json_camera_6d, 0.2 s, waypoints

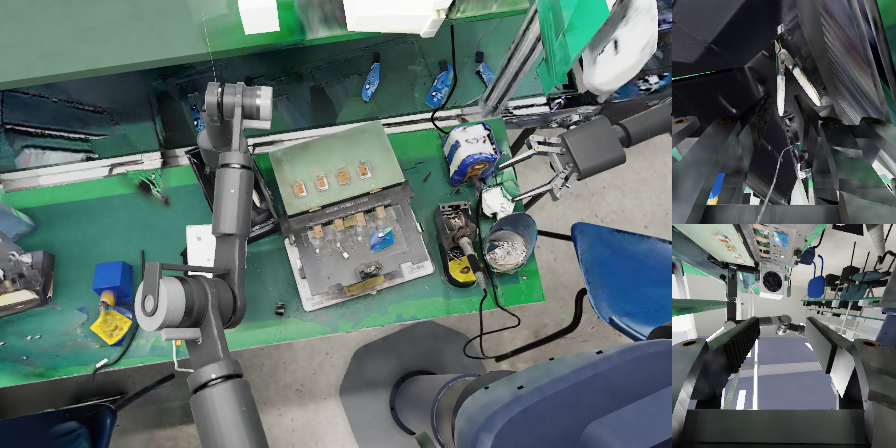R 302 -72 983, -92 39 0, 38 91 -13, 53. L -226 -91 1213, -10 31 94, 98 19 4, 27. Camera 1226, 0 -26 -97
{"right": {"position": [0.302, -0.072, 0.983], "rotation": [0.049, 0.120, 0.991, 0.382, 0.915, -0.130], "gripper": 0.053}, "left": {"position": [-0.226, -0.091, 1.213], "rotation": [0.171, -0.930, 0.326, 0.980, 0.193, 0.037], "gripper": 0.027}}

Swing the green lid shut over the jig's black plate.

{"right": {"position": [0.302, -0.072, 0.982], "rotation": [0.052, 0.121, 0.991, 0.383, 0.914, -0.132], "gripper": 0.054}, "left": {"position": [-0.228, -0.107, 1.164], "rotation": [0.161, -0.935, 0.317, 0.982, 0.185, 0.045], "gripper": 0.058}}
